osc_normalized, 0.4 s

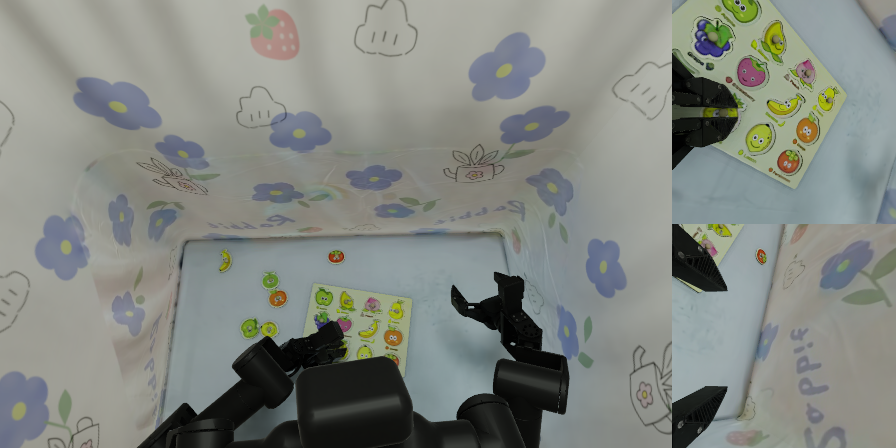R 373 -341 212, 79 20 -58, 23 -97 -1, 108. L 252 3 29, 16 -54 -82, -93 -37 6, 13. Camera 58 5 1291, 41 -1 -91, -7 -100 -2

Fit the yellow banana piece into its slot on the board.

[0.000, 0.000, 0.000, 0.000, 0.000, 0.000, -1.00, -0.003, 0.000, 0.000, 0.001, -0.003, -0.004, 0.44]
